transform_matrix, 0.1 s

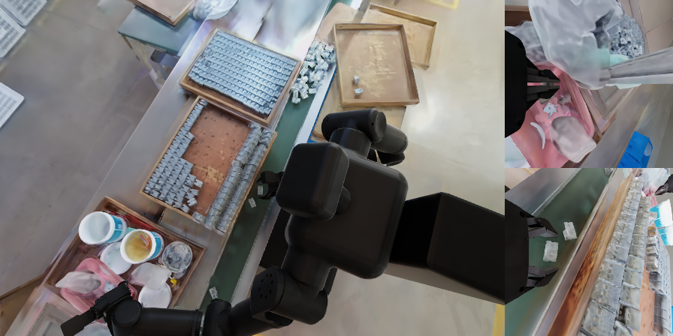R 189 -62 4, 55 40 -73, 52 -85 -7, 63. L 519 594 111, 32 51 -80, 85 -53 0, 6. Camera 136 148 1101, 11 -25 -96, -91 -40 0
right matrix: 0.652 0.517 0.555 0.189 0.341 -0.853 0.396 -0.062 0.678 -0.069 -0.732 0.004; gripper: 0.063
left matrix: 0.423 0.848 0.321 0.519 0.675 -0.531 0.513 0.594 0.605 -0.001 -0.796 0.111; gripper: 0.006

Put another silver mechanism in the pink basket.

right matrix: 0.650 0.519 0.555 0.190 0.341 -0.852 0.398 -0.062 0.680 -0.069 -0.730 0.003; gripper: 0.064
left matrix: 0.426 0.848 0.315 0.526 0.677 -0.530 0.510 0.601 0.600 -0.004 -0.800 0.083; gripper: 0.000
